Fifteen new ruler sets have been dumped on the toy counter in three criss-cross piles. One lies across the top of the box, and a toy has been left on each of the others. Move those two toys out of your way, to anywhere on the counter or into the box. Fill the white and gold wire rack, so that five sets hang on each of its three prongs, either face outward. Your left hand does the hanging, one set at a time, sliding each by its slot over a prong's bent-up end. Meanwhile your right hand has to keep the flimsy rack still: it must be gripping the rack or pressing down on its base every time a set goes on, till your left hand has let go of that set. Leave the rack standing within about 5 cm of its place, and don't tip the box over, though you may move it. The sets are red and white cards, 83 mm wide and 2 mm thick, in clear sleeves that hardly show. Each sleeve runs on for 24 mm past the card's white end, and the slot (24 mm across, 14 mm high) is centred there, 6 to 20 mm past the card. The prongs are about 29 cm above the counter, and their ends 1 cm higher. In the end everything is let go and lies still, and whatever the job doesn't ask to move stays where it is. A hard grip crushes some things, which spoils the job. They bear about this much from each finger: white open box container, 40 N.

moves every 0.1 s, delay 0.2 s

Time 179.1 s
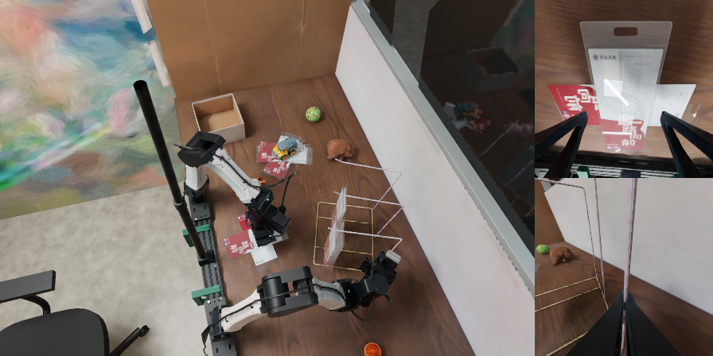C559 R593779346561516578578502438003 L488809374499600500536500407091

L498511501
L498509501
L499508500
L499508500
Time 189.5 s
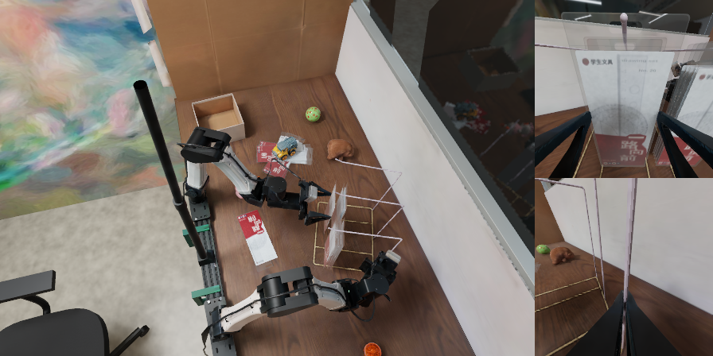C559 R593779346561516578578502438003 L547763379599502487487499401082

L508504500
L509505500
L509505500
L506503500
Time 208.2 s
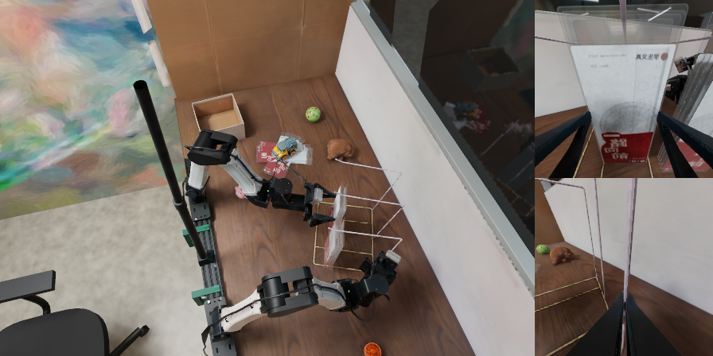C559 R593779346561516578578502438003 L551766379599504485485501401082

L499502500
L499502500
L499502500
L499502500
L499502500500499500514
L499502500500499500510
L499502500500500501507
L499503500
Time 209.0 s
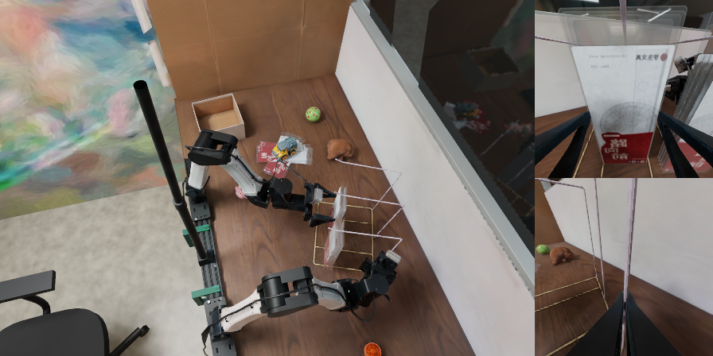C559 R593779346561516578578502438003 L551766379599503485485501401091

L491502501
L482502502
L473501508501498504500
L470490515500496504500
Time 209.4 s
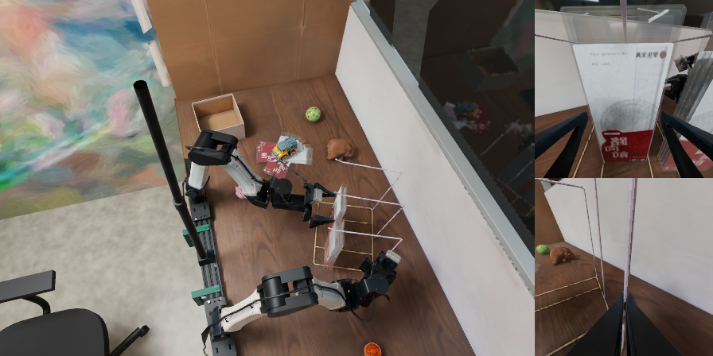C559 R593779346561516578578502438003 L550768379599505485485501401091

L472484525500493508500
L476486532499491512500
L479487537498489513500
L483487543497488512500
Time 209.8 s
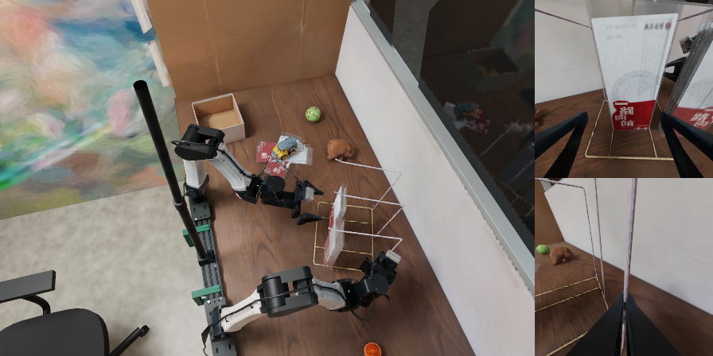C559 R593779346561516578578502438003 L539772385597523490488504401091

L486486544497488512500
L490482542496488511500
L494476539495489508500
L495475538495490508500
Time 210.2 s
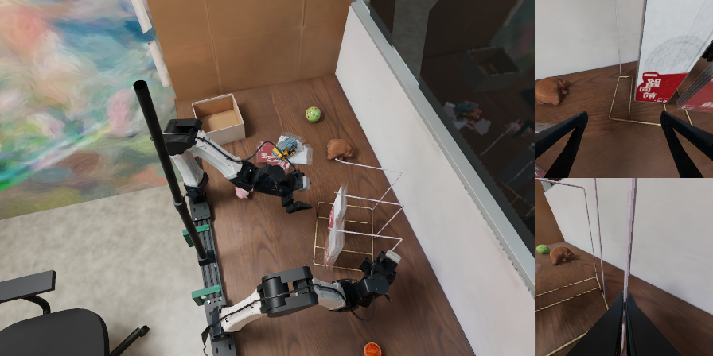C559 R593779346561516578578502438003 L532776398589545502499505400091

L495478537494491509500
L495478536494492509500
L496478536494492508500
L496480535494492508500
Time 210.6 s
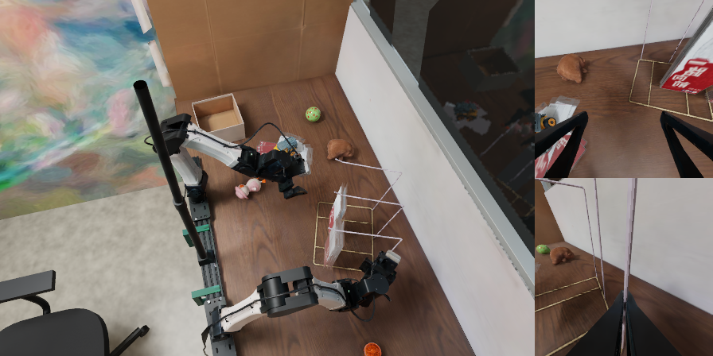C559 R593779346561516578578502438003 L527777414575565513513504401091

L497483536494492509500
L497489536494492511500
L497493537494493512500
L497494537494493512500
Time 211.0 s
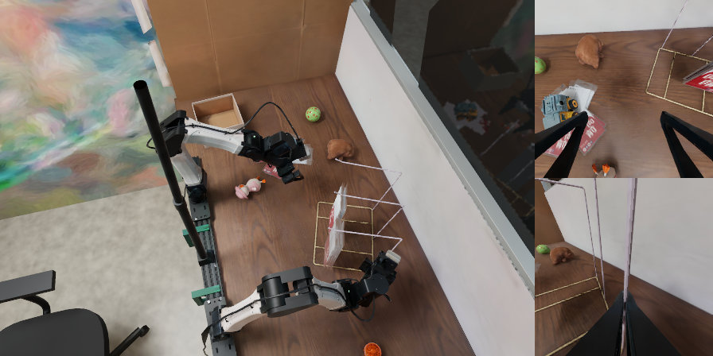C559 R593779346561516578578502438003 L523775426564575517523502403091

L498494537494493512500
L498494537494493512500
L498495538493494512500
L497496538493493512500
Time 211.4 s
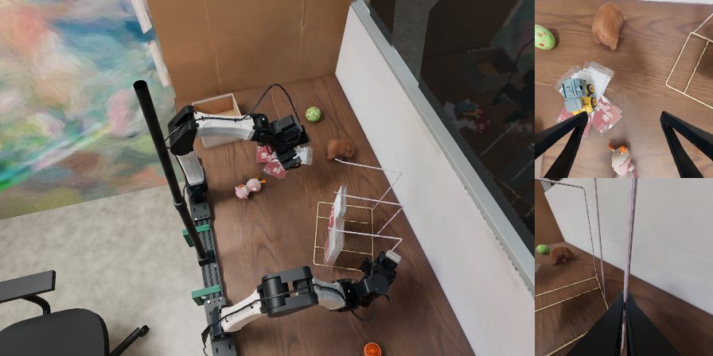C559 R593779346561516578578502438003 L519777440542589517535501406091

L497498538493493512500
L497499538492493512500
L497501539491492513500
L498503538492492512500
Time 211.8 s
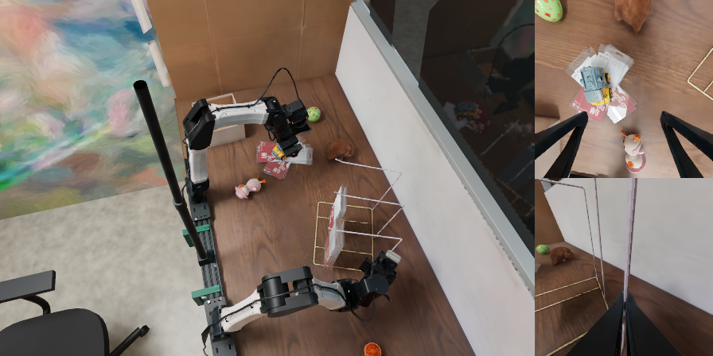C559 R593779346561516578578502438003 L516778451524596512544501410091

L501501527495495507500
L501502522495496506500
L499501519494496506500
L500503521494495506500
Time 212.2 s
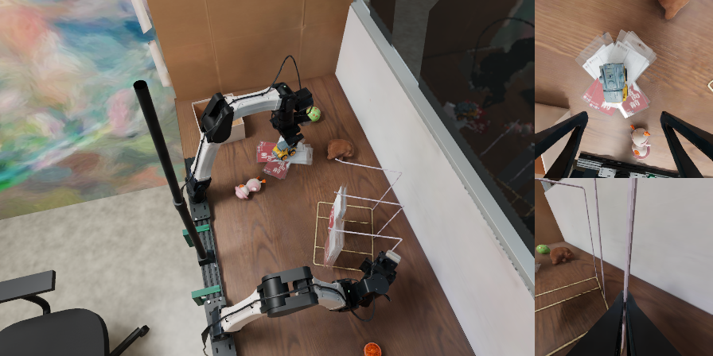C559 R593779346561516578578502438003 L514781462506600504552501414091

L500503517495496505500
L502504510498498501500
L503504505
L501505502
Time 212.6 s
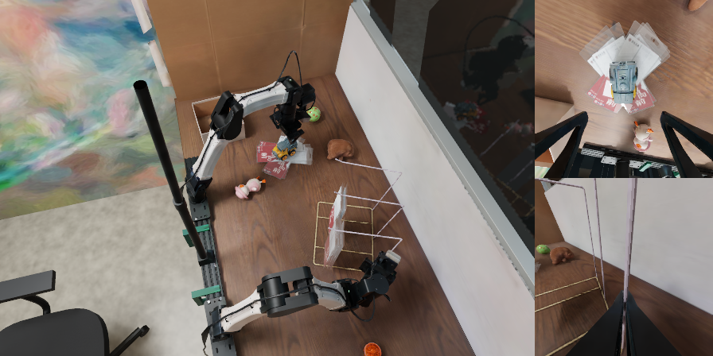C559 R593779346561516578578502438003 L513784468497600499556500417091

L499507501
L497508500
L498508500
L497508500
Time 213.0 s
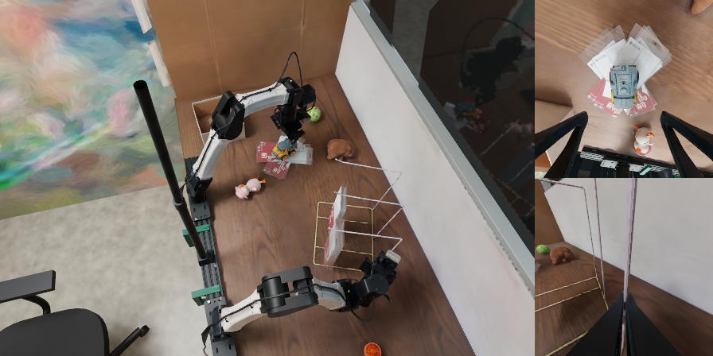C559 R593779346561516578578502438003 L514786468499600500556500417091

L497505500
L497502500
L498500500
L498500500
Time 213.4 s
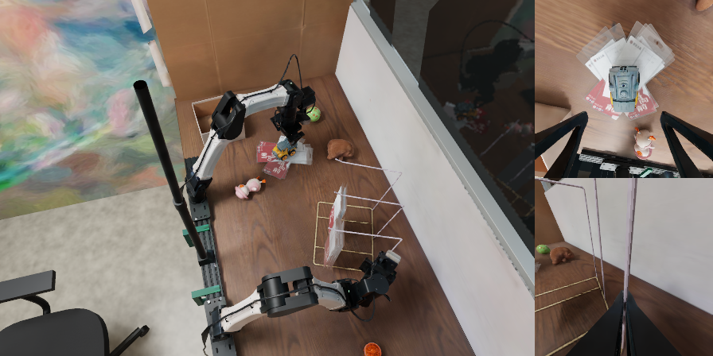C559 R593779346561516578578502438003 L514788468499600500556500417091

L498499500
L499498500
L500498500
L500497500
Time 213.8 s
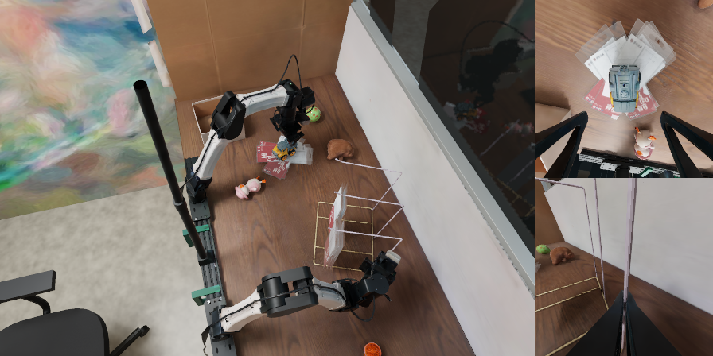C559 R593779346561516578578502438003 L513788468498600499556500417091

L500497500
L500497500
L500497500
L500497500
L500497500
L499507499
L498517499
L496526497
L496528497
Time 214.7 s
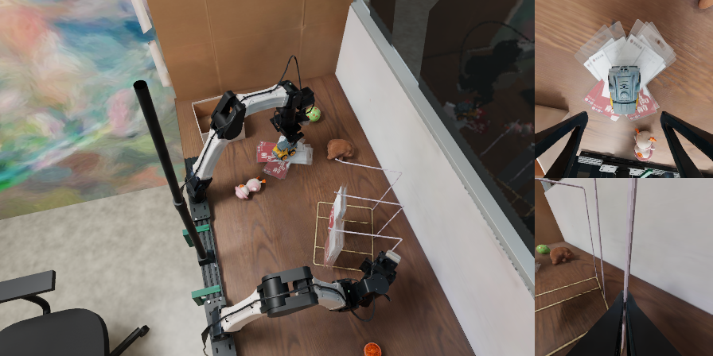C559 R593779346561516578578502438003 L513790468499600499556499417091

L497518497
L498515498
L500515499
L500516499
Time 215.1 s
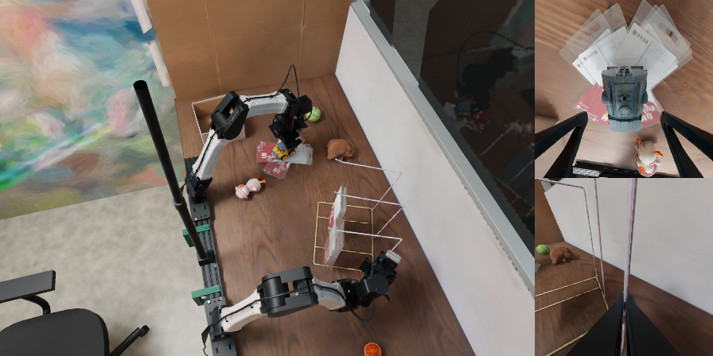C559 R593779346561516578578502438003 L512800468499600499556499417091

L499515499
L499515498
L499515498
L499515498
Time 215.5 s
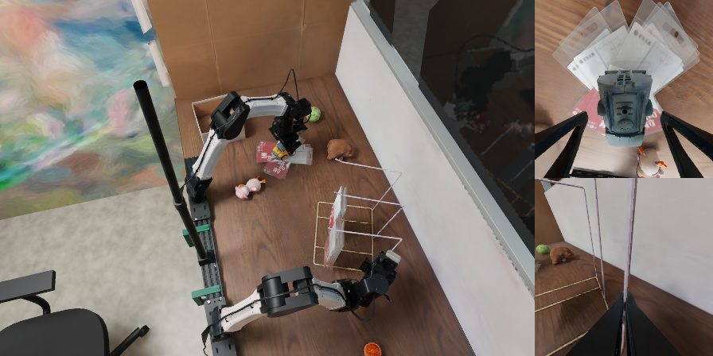C559 R593779346561516578578502438003 L512803468500600499556499417091

L499516498
L498517498498499503500
L498517497498499503500
L498516498498499503500
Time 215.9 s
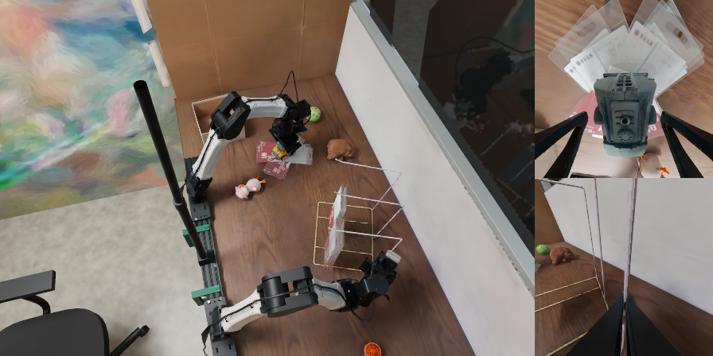C559 R593779346561516578578502438003 L513805468501600500556499417091

L497515497498500504500
L497514497498500504500
L497515497498500504500
L497514497498500504500
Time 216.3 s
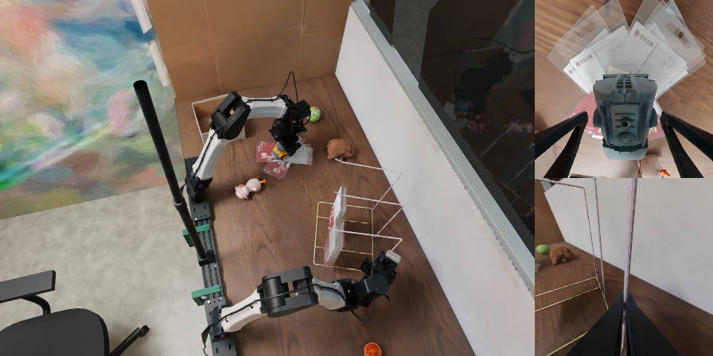C559 R593779346561516578578502438003 L513805468502600500556499417091

L497514497498500504500
L498512498498500503500
L499507498
L500502499
hold
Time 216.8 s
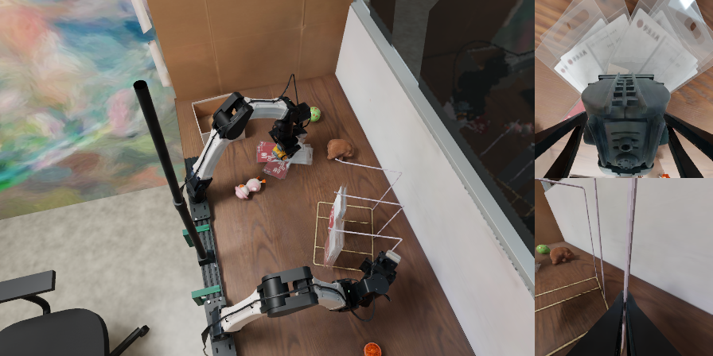C559 R593779346561516578578502438003 L512809468499600498556499417091

hold
L500500499500500500460
L501500500500500500460
L500500499500500500471
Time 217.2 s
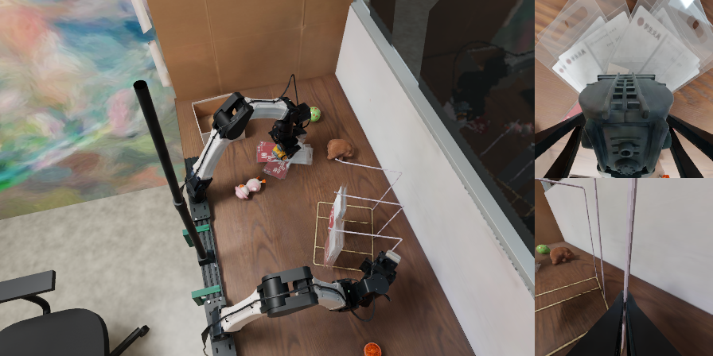C559 R593779346561516578578502438003 L512809468499600498556499417070

L500500500500500500481
L500500500500499500481
L500499500500499500481
L500491500
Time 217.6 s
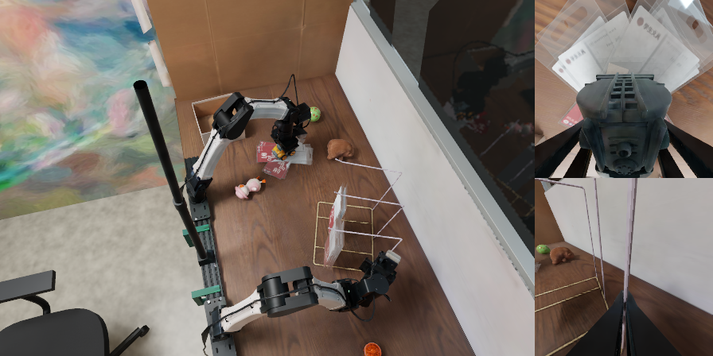C559 R593779346561516578578502438003 L512809467499600498556499417061

L501483500
L501472505
L504461512502498497490
L503464526504495495490
L498472537504492495490
L492481544504490495490
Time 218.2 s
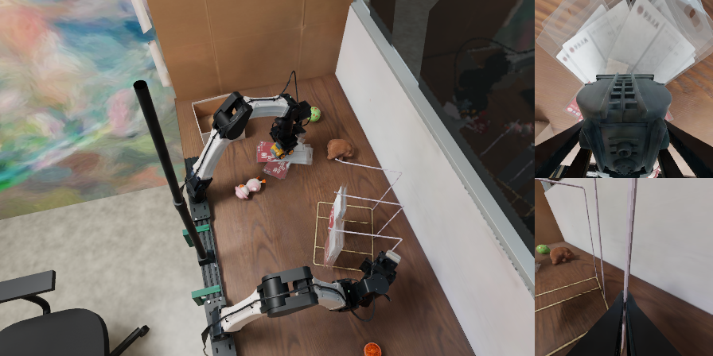C559 R593779346561516578578502438003 L510803467495600496557499418061

L490488545503490497490
L489494543502491498490
L489495542501491498490
L489494543502491498490
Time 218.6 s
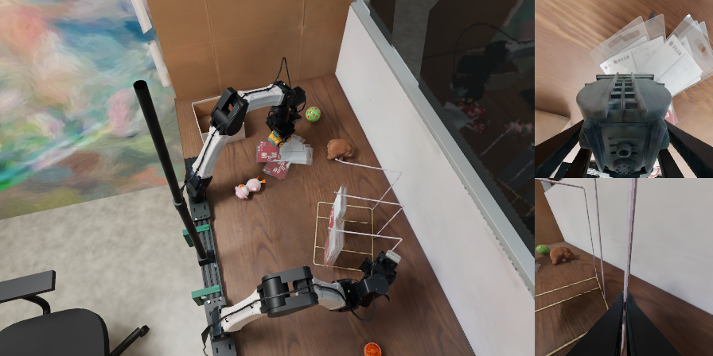C559 R593779346561516578578502438003 L507800479498600497566499425061

L489493543502492498490
L489493543503492498490
L489494543502492498490
L488494544502491498490
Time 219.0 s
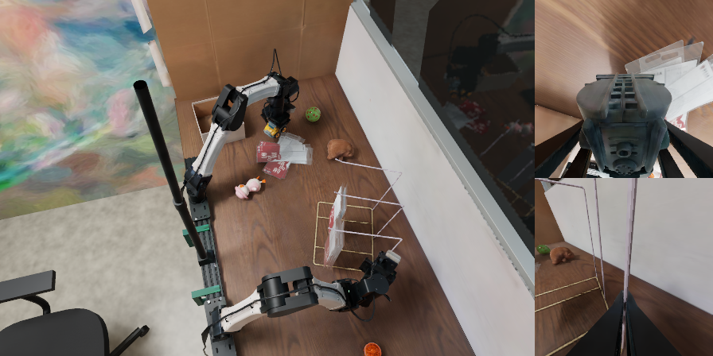C559 R593779346561516578578502438003 L502800493498600496575499434061

L488494544503491498490
L489501539503492498490
L491506533503494498490
L493507523502495498490
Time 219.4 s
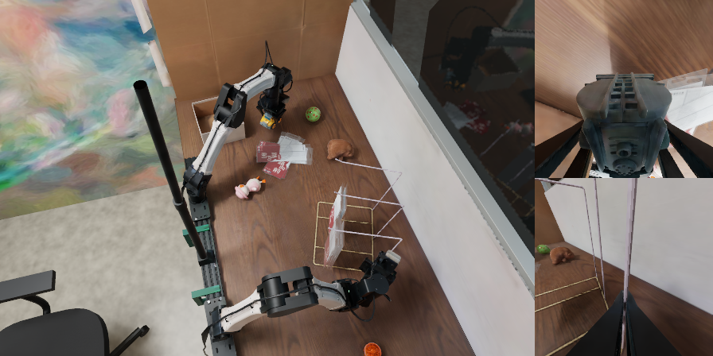C559 R593779346561516578578502438003 L498801504498600496580499441061

L496508515502497499490
L499507511503498498490
L501507509503499498490
L498509504
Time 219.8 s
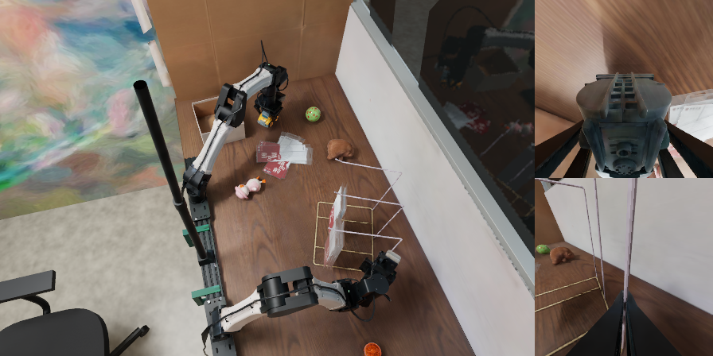C559 R593779346561516578578502438003 L496806510498600496583499444061

L497506503
L497507503
L497507503
L496509502
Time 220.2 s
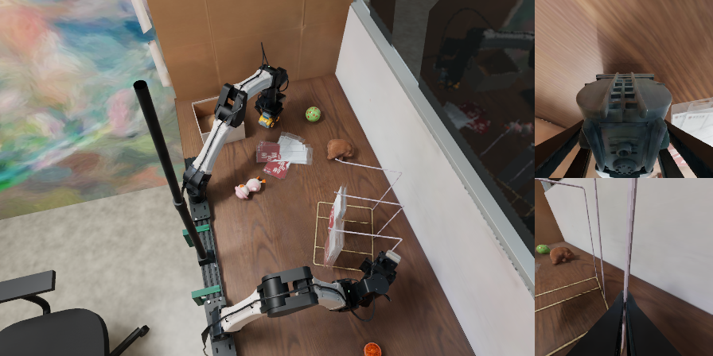C559 R593779346561516578578502438003 L497809511499600497583499444061

L496509502
L497506503
L497502503
L496502502
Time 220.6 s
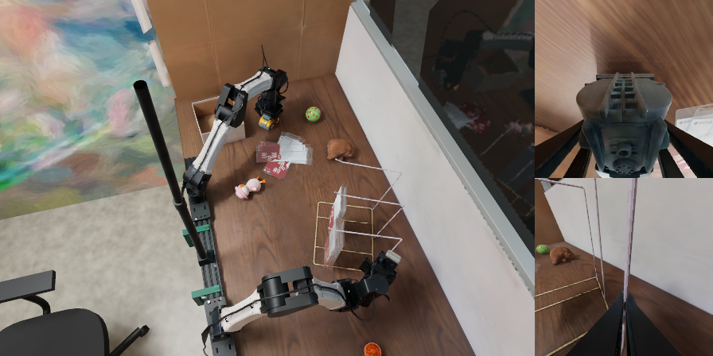C559 R593779346561516578578502438003 L497811511499600497583499444061

L496502502
L496502502
L496502502
L496502502
L497502502
L497502502
L497502501
L498502501
L498502500
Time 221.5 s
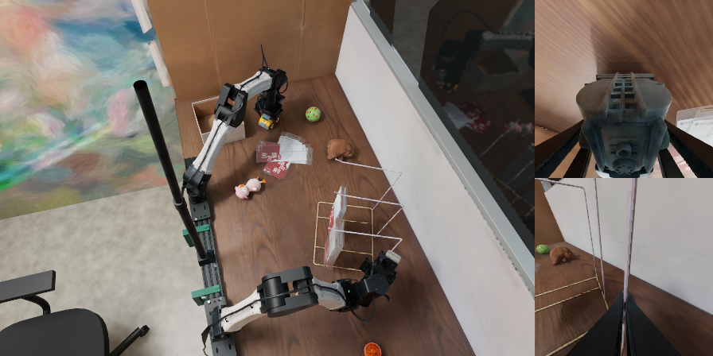C559 R593779346561516578578502438003 L496811511500600498583499444061

L499502500
L499502500
L499502499
L499502499
L499502499
L499502499
L499502499
L499502499
L499502499500500500531
L499502499500500500531
L499500499499500500521
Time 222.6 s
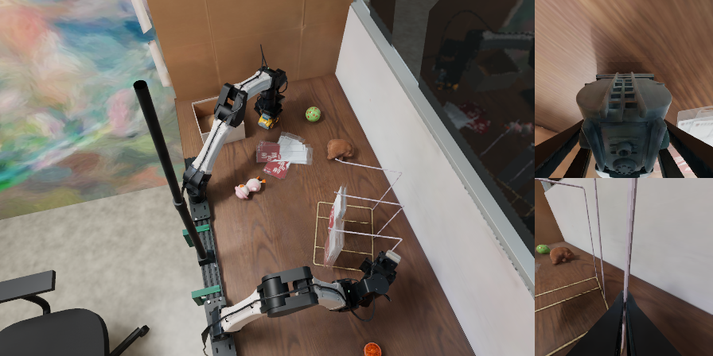C559 R593779346561516578578502438003 L496812511500600498583499445066

L502495502
L503487503
L503478504
L504468505
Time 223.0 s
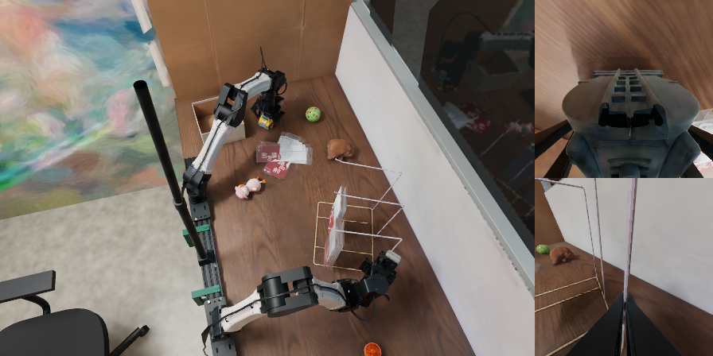C559 R593779346561516578578502438003 L495812511499600496583499445091

L504462505
L504459505503500499500
L504460505
L508467495502506499500
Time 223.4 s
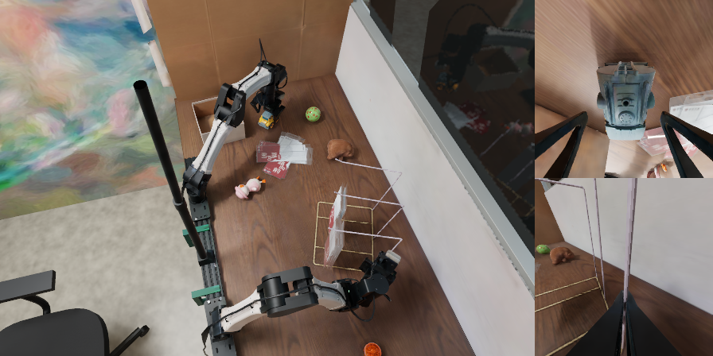C559 R593779346561516578578502438003 L495802511499600496583499445091

L513474486503513498500
L516479474502519499500
L520474465502523498500
L525467463504526497500
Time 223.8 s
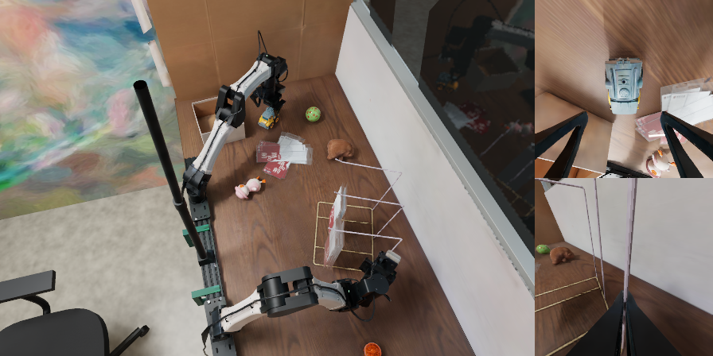C559 R593779346561516578578502438003 L496796508497600494580499440091

L525466463505526496500
L523473462504526496500
L521479461503525497500
L521486462502526497500
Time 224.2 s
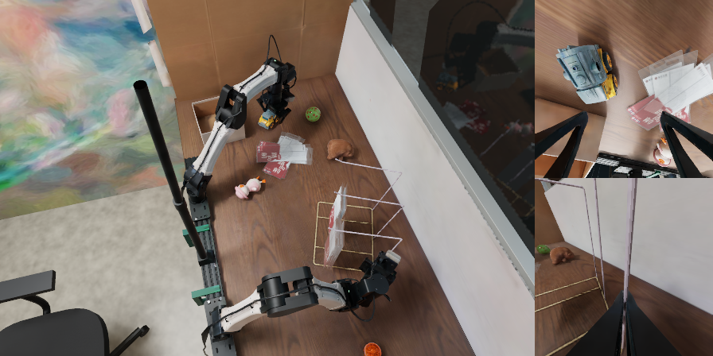C559 R593779346561516578578502438003 L503792496497600495563498423091

L522491462503526497500
L521497464503526497500
L519500464502526497500
L518503466502526497500
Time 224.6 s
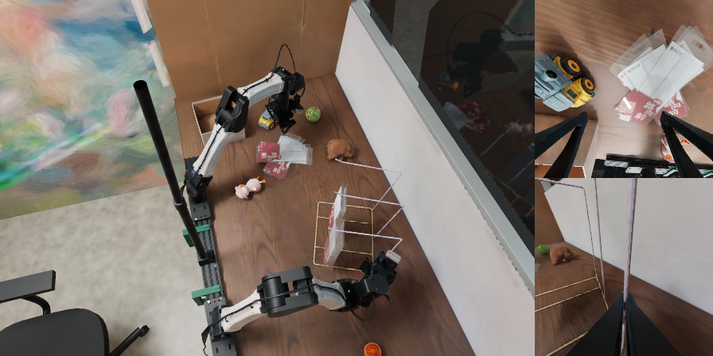C559 R593779346561516578578502438003 L509794485497600496543497410091

L517505469502525497500
L512497478502519497500
L510497482502516497500
L511497485503515496500
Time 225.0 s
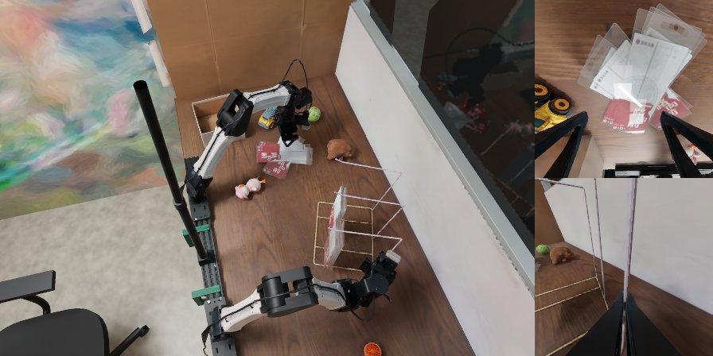C559 R593779346561516578578502438003 L513800476496600495523497403091

L510499484503514497500
L509495484502513497500
L508494489502509497500
L506494494502506496500
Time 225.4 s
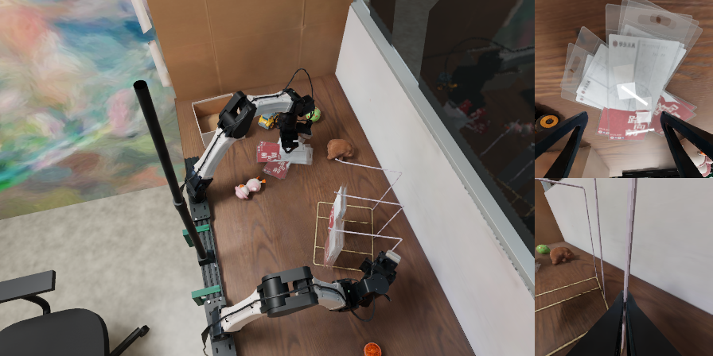C559 R593779346561516578578502438003 L515806472495600496510496401091

L506495495503504497500
L505495494502504497500
L506495494502504497500
L505496493502503498500
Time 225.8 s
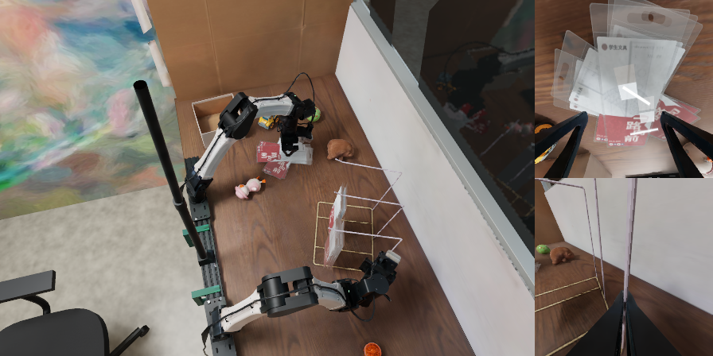C559 R593779346561516578578502438003 L516808471496600496508497400091

L505496493502503498500
L505494494502503498500
L504492494501503498500
L504491495501503498500
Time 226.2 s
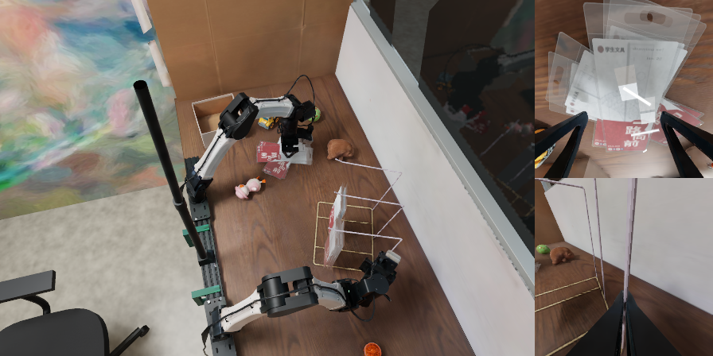C559 R593779346561516578578502438003 L516810471497600497507497400091

L504491495502503498500
L504491495502503498500
L504491495502503498500
L505490497502502498500
L504489499502501498500
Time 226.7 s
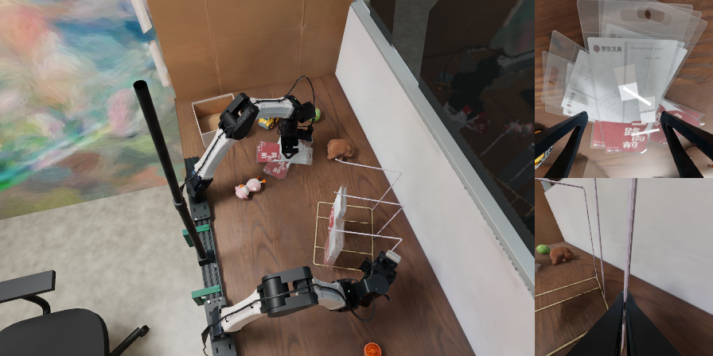C559 R593779346561516578578502438003 L516810470496600496506497400091

L503492501
L501495501
L501498501
hold
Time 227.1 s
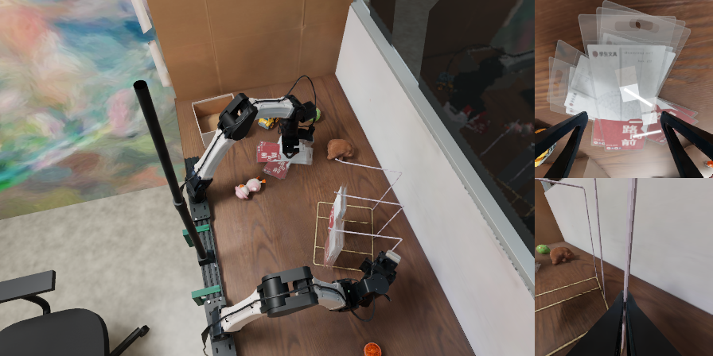C559 R593779346561516578578502438003 L517808469498600498505498400091

hold
L500505500
L499509499500501499500
L497512497
L495511496
L496510497
